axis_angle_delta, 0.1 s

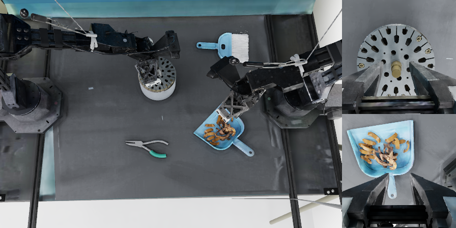R -61 -226 154, 0 0 -100, 61 -80 0, 29. L 87 18 119, 7 -33 -94, -98 -18 -1, 37. Camera -319 -11 993, 28 -2 -96, -2 -100 1

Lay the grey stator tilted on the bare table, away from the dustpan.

right position: 0.0 0.0 0.0; gripper: 3.0
left position: -0.1 0.2 -0.5; rotation: 0.64 0.49 0.60 0.9; gripper: 3.7
